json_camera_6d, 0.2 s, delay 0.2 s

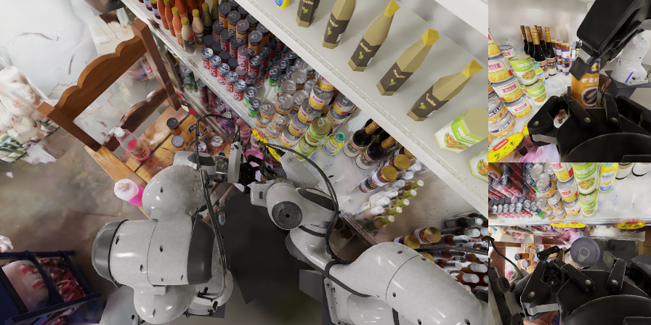R 112 49 1009, 3 -22 98, 69 71 13, 87. L 96 57 1046, 95 17 27, -9 95 -30, 56. Camera 1335, 0 -30 -95
{"right": {"position": [0.112, 0.049, 1.009], "rotation": [0.719, -0.673, -0.173, 0.694, 0.708, 0.132], "gripper": 0.087}, "left": {"position": [0.096, 0.057, 1.046], "rotation": [0.307, -0.261, -0.915, -0.089, 0.950, -0.301], "gripper": 0.056}}

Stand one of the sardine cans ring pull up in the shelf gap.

{"right": {"position": [0.110, 0.048, 1.007], "rotation": [0.719, -0.673, -0.175, 0.694, 0.707, 0.134], "gripper": 0.024}, "left": {"position": [0.096, 0.056, 1.047], "rotation": [0.307, -0.261, -0.915, -0.091, 0.949, -0.301], "gripper": 0.016}}
